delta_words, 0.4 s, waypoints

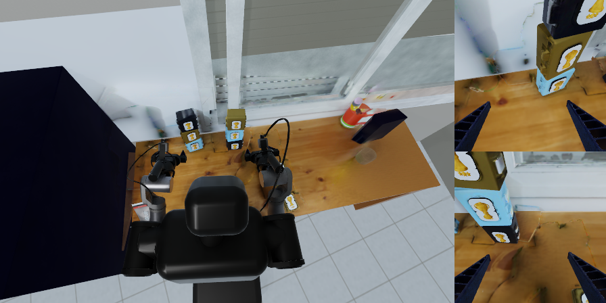R 148 1013 484, -16 58 80, 98 2 19, 103. L -294 1019 472, 2 56 83, 100 1 -2, 103. Camera 1242, -1 91 42, 100 1 0

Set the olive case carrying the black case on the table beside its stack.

L right 84 down 26 away 58 tipaway 12 ccw 21 tipleft 2
